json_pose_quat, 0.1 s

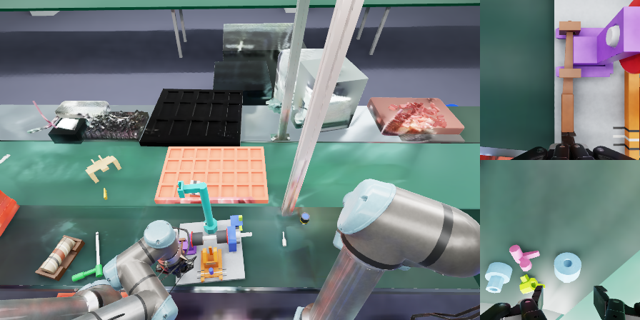R 489 -532 65, 25 -66 -71, 94 35 0, 61. L 254 247 27, 0 0 -100, 14 -99 0, 1. Camera -59 10 974, 68 4 -73, 5 -100 0
{"right": {"position": [0.489, -0.532, 0.065], "rotation": [0.313, 0.528, 0.760, -0.215], "gripper": 0.061}, "left": {"position": [0.254, 0.247, 0.027], "rotation": [0.000, -0.997, -0.071, 0.000], "gripper": 0.001}}

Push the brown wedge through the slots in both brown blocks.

{"right": {"gripper": 0.060}, "left": {"position": [0.259, 0.247, 0.027], "rotation": [-0.001, -0.997, -0.071, -0.001], "gripper": 0.000}}
